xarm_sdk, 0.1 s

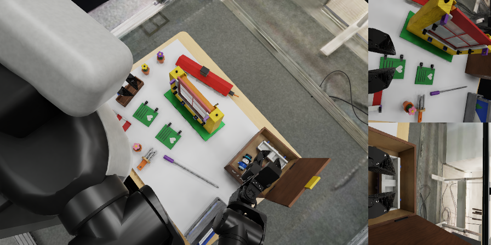R 444 -330 145, 82 9 -57, 12 -99 0, 30. L 199 169 173, 24 -59 -77, -93 -37 0, 22. Camera 117 -236 1142, 15 19 -97, 78 -62 0
right.set_servo_cartesian([443.6, -330.2, 145.5, 179.5, -55.4, 7.0])
right.set_gripper_position(279)
left.set_servo_cartesian([198.6, 168.7, 173.2, 179.9, -39.5, -68.0])
left.set_gripper_position(204)

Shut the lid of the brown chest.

right.set_servo_cartesian([418.9, -333.4, 167.5, 180.9, -56.6, 5.9])
right.set_gripper_position(285)
left.set_servo_cartesian([198.6, 168.8, 173.0, 179.9, -39.5, -68.0])
left.set_gripper_position(197)
